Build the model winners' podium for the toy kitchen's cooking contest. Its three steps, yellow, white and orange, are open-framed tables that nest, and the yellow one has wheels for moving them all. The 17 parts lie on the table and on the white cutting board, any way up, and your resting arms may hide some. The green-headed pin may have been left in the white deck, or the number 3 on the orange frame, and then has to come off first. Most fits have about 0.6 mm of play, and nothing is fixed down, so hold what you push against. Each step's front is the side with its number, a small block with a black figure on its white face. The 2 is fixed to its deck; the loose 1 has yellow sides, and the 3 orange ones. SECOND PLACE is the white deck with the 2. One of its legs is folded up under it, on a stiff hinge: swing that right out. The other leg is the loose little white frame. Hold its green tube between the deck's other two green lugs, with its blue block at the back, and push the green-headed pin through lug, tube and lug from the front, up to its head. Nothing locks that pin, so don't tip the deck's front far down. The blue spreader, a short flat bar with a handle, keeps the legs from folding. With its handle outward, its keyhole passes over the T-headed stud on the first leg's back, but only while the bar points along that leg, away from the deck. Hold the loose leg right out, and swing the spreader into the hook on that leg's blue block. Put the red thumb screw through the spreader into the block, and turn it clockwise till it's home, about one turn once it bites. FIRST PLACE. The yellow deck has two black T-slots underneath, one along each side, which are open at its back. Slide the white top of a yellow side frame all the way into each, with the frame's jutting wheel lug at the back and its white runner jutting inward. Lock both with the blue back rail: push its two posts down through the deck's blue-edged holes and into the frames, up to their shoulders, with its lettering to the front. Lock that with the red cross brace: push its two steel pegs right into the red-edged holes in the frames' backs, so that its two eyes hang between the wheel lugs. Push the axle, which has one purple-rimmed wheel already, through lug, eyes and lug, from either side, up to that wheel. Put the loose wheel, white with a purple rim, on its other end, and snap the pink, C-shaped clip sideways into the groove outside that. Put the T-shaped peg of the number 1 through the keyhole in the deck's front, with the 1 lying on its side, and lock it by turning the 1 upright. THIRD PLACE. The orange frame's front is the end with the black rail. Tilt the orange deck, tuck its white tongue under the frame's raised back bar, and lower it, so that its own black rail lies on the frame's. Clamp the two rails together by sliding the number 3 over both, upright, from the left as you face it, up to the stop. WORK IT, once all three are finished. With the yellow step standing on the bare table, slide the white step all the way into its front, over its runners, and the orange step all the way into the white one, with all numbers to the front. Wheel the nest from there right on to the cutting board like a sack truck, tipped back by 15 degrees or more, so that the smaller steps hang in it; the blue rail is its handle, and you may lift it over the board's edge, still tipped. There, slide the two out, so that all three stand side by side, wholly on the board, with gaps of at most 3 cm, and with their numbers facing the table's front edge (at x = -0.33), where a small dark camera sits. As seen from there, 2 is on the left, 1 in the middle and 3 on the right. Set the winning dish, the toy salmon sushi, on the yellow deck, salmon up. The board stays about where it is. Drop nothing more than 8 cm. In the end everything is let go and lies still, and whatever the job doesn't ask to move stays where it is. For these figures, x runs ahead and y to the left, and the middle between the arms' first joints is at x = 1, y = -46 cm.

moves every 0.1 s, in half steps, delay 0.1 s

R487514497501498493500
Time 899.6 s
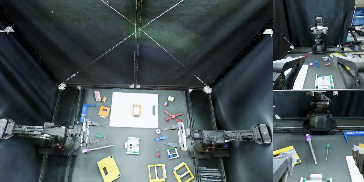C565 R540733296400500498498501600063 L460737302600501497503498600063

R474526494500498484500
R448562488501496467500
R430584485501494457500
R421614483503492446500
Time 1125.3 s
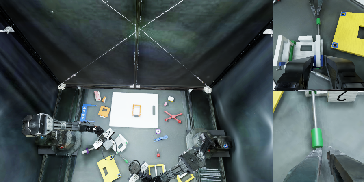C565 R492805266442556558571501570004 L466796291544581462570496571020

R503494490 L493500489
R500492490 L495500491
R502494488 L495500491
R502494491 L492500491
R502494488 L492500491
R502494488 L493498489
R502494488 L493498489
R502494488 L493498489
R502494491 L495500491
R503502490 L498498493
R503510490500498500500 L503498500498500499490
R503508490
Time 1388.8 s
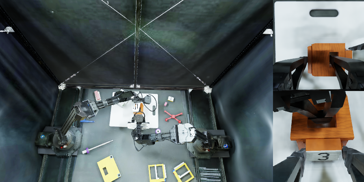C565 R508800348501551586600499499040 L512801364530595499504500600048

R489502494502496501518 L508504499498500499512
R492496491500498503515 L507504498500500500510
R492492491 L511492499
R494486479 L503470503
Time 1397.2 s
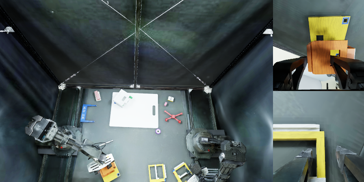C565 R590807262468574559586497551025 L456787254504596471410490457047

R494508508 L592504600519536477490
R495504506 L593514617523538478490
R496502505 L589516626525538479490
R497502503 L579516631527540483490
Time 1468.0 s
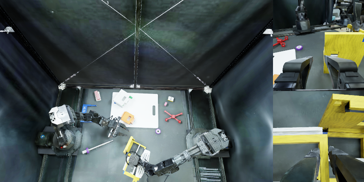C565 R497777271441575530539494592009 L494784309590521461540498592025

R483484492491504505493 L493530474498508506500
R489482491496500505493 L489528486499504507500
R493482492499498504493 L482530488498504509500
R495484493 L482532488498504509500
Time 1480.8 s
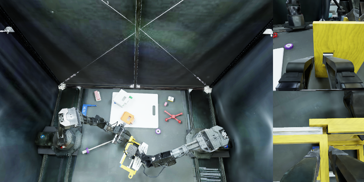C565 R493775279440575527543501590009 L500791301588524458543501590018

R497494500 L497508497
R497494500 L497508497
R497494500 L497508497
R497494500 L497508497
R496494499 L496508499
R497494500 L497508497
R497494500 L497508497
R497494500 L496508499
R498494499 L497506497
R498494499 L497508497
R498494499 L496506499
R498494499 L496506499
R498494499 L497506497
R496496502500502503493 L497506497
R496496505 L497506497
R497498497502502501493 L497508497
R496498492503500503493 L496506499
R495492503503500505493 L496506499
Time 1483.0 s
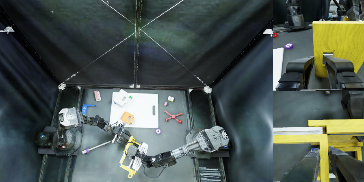C565 R493774280439574529543500590009 L500791301588524458543501590018

R504496524 L498506499
R504498524 L498506499
R502498523502500501493 L498506496
R502500520 L497506497
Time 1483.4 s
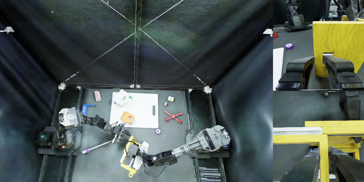C565 R493774281438573528542501591009 L500791301588524458543501590018

R502500520 L498506499
R503504515501504498493 L498506496
R503510513 L498506496
R503510513 L498506496
R503508513 L498506496
R503508513 L498506496
R503510513 L498506496
R502510510 L498506496
R503510513 L498506496
R503510513 L498506496
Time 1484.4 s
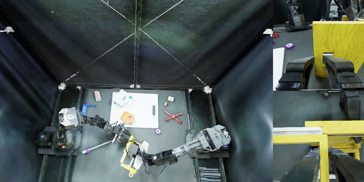C565 R494774281437573528542501591009 L500792301588524459542501591018

R503508513 L498506496
R503508513 L497506495
R501508511 L498506496
R503510513 L499502494
R501508511 L497504495
R502508510 L497504495
R503508513 L499502494
R501508511 L497504495
R498508512500504497493 L497504495
R497508510499504494493 L499502494
R497506500499504494493 L497504495
R498506490499504494493 L497504495
R496504486499502494493 L499502494
R495506483499500494493 L497504495
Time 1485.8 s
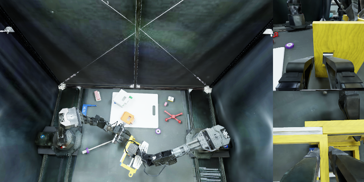C565 R494774281440575529543500590009 L500792301588524459542501591018

R495508491498502496493 L498502496
R493510497 L498502496
R497516500 L498504496
R503520503501500496493 L500502497
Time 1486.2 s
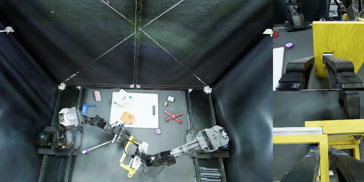C565 R493774281442576529545500589009 L500792301588524459543501591018

R505518504 L500502497
R505520504
R503512500
R501506496501500498493
R500504497 L500504497
R500504497
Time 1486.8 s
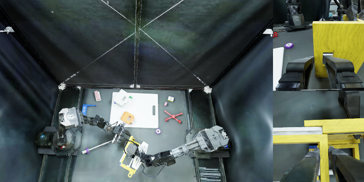C565 R493775281442576529545500589009 L500792301588524459543501591018

R500506497 L498502496
R498506496
R498506496 L500502497
R498506496
R500506497
R498504496
R498506496 L498502496
R498504499
R500506497
R498504499
R498504499 L498502496
R500506497
R500504497
R500514500
R502524504500498497493
R503524505
R504522508
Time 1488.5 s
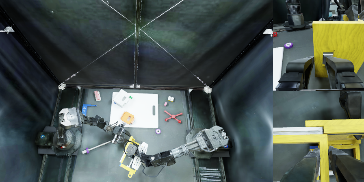C565 R493775280442576528544500590009 L499792301588524458543501590018

R504520508
R504518508
R504510511501500498493
R504502511
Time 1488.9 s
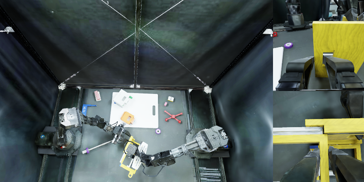C565 R493776280441576528543500590009 L499792301588524458543501590018

R506502515
R506500518
R509498520
R511500524
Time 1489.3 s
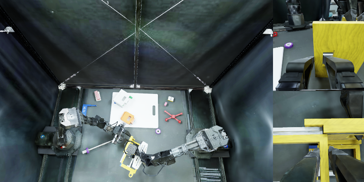C565 R493776281441576527542500591009 L500792301588524459542501591018

R510500523
R508502525
R508502525
R507502526
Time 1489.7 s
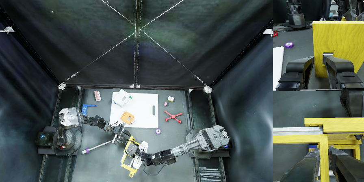C565 R494776281441576526541501591009 L500792301588524459542502591018

R504502521500504500493
R502500517
R503500518
R503502518
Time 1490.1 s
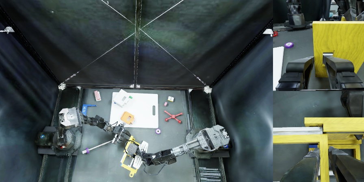C565 R494776281440576526541501591009 L500792301588524459542502591018

R503500518
R503500518
R503500518
R503500518
R503500518
R503500518
R503500518
R503500518
R503500518
R503500518
R503500515
R503500515
R503500518
R503500518
R502500517
R503500515
R503502518
R503500515
R503502515
R502500517
R499502517500506500493
R496504517501508498493
R497504507501506498493
R493502497
R492500491
R492500488501504498493
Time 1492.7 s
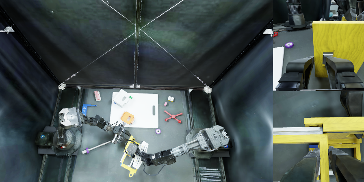C565 R494776281441576527543501590009 L500792301588524459542501591018

R492498491
R490500490501500498493
R489494494500498500493 L502500504
R487484500499498504493 L502500504
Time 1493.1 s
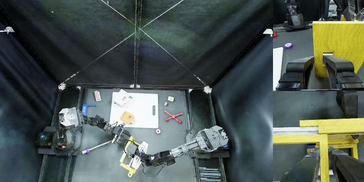C565 R493776281443577529545500589009 L499792300587524458543500590018

R489486501 L502500504
R489488501 L502498504
R489488501 L502498504
R490488502 L502498504
R493494502 L502498504
R496498499499500502493 L502500504
R496500499 L499500504
R494498501 L502500504
R494498501 L502498504
R496498499 L502500504
R494498501 L502498504
R494500501 L502498507
R494498501 L502500504
R497498500 L501500506
R494500501 L502500504
R494500501 L502500504
R494498501 L502500507
R494498501 L501498506
R496500499 L502498504
R494498501 L502500504
R494500501 L502498504
R496498499 L502500504
R494498501 L502500504
R494500501 L502500504
R493500505502500501493 L502500504
R491502508 L502500504
R498504512501500498493 L502498504
R506502518 L502498507
R508502519 L502498504
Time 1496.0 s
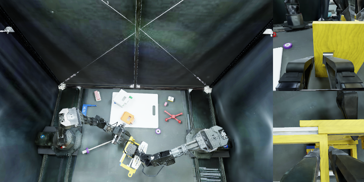C565 R493775281443577529544499590009 L499792300587524458543501590018

R508504522501504498493 L502498504
R506504521 L501498506
R506504521 L502498504
R508504525 L502500504
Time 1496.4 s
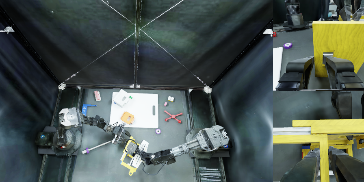C565 R494775284443577530545499589009 L499792300587524458543501590018

R510504526
R511504527
R511506527 L501498506
R508506522 L501500506
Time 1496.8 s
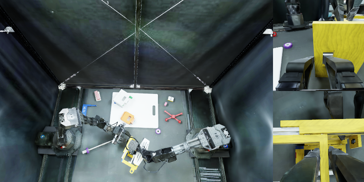C565 R496775286443577530545499589009 L499792300587524458543501590018

R506506521 L501498506
R508506519
R506506518
R503504515
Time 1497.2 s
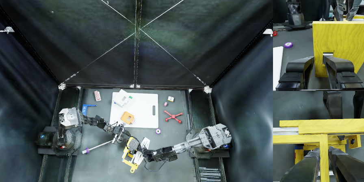C565 R496775287442576529544500590009 L500792300588524459542502591018

R500504510501502498493
R501502511
R500504513
R500504513
R500504513
R501504511
R501504511
R501504508
R499504507
R501504508
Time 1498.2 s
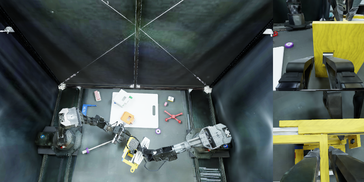C565 R496775287442576529544499590009 L500792301588524459542502591018

R499502507
R499504507
R501504508
R499502507
R499502507
R499502507
R501504508
R499502507
R501502506
R499502507
R504504514
R508504522
R513506529
R517502529498498499493
R515504525
R515504523
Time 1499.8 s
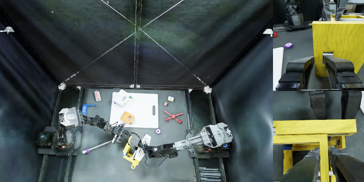C565 R498775293443577530545499589009 L499792301587525458543500590018

R517504524497496500493
R517504524
R515504520
R513506516
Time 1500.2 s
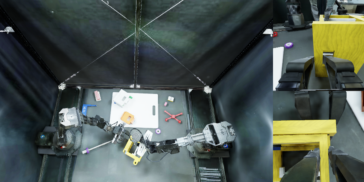C565 R501775298443577529545500590009 L499792301588525459542501591018

R510504513
R510504510
R510504510
R508504509
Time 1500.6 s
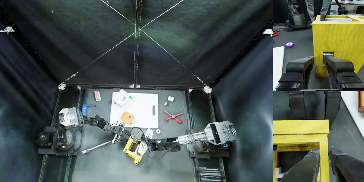C565 R502775300442577528543500590009 L500792301588524459542502591018

R508506509 L500502497
R508506509
R505504507
R501502506500500500493
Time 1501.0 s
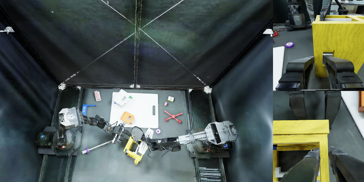C565 R502775300442577527543501590009 L500792301588524459541502591018

R502502504
R502502504
R502502504
R502502504
R502502504
R502502504
R502502504
R502502504
R501502506
R501502506
R502502504
R502500504
R502504504
R502500504
R502506507501502498518 L499498494502502501490
R501508506501502498518 L501496493
R498498499499500502513 L499498494
R495490481497496503500 L501494496
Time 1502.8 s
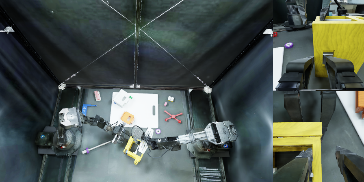C565 R502776301442577528543500590025 L500792301588525458543501590018

R498490480 L500496497
R498492483 L501496496
R509488482 L501496498
R519484480500496500500 L500496497
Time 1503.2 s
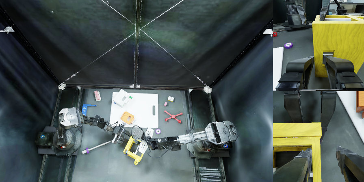C565 R502775301442577527543501590026 L500792301587525458543501590018

R522456492500502500500 L500494500
R522436505500508500500 L498496496
R529416537498518493500 L497498497
R530408555494524488500 L499496504
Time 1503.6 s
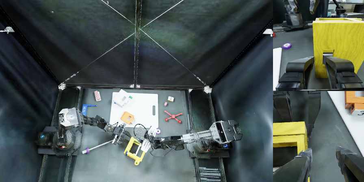C565 R508769305445578531547499588026 L500792299586525456545500589018

R543420571488532480500 L499496517497494500490
R553434581483536473500 L501496518497494500490
R566476584477540468500 L499494520497492500490
R573516585472542465500 L502492523497490500490
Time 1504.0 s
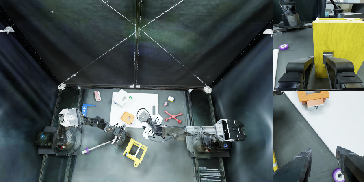C565 R518757322465586537565495575026 L499792297586525455547500588018

R589552577465546464500 L501484524496486505490
R603566570461548463500 L501478521497484507490
R611562559455552466520 L505464519500474516490
R616560550448552468520 L508452519501466521490
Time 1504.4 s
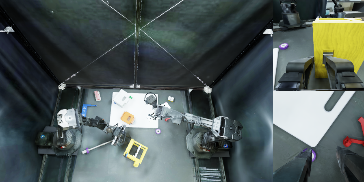C565 R537764340495597524585491552030 L499791297586529457545501589018

R615548536443554475511 L513440516503458525490
R614540525438554481500 L517436517501454527490
R599540511438552488500 L517438517500452531490
R587544504437550495500 L517438517500452531490
